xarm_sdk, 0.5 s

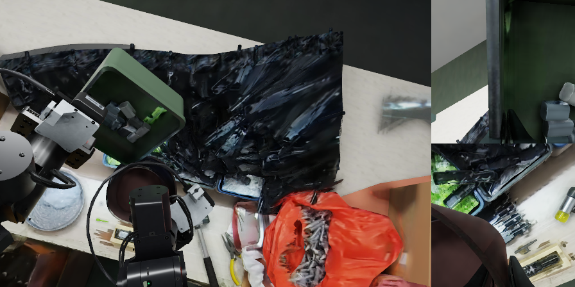R 386 -115 202, 44 3 -90, -56 -77 -30, 14. L 509 39 392, 93 -13 -35, -28 -87 -41, 3. Camera 348 -131 890, 27 -8 -96, 19 -97 13
right.set_servo_cartesian([385.6, -115.3, 202.4, -161.5, -19.0, -41.9])
right.set_gripper_position(118)
left.set_servo_cartesian([508.7, 39.5, 391.8, -130.8, -57.1, -62.1])
left.set_gripper_position(27)

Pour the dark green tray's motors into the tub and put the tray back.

right.set_servo_cartesian([390.3, -99.7, 211.0, -160.8, -19.9, -42.2])
right.set_gripper_position(70)
left.set_servo_cartesian([510.5, 37.9, 386.6, -132.1, -56.9, -60.9])
left.set_gripper_position(0)
